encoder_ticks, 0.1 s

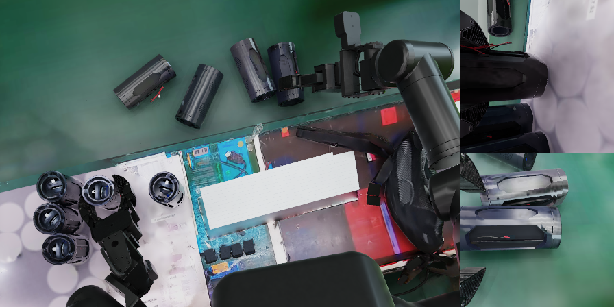R joints -29 -24 16 -58 -57 65 3, 476 -206 35, 25 48 -84, -9 -86 -51, 94. L joints -21 55 -91 -101 -118 34 -63, 351 273 87, 81 19 -55, -23 97 0, 61. Camera 156 39 1206, 17 -5 -98, -26 -97 0
1722,1776,2226,1388,1399,2792,2080,94,1813,2679,1012,904,700,2439,1333,61

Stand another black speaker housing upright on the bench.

1705,1793,2248,1432,1421,2763,2104,93,1815,2673,1012,915,703,2442,1338,30
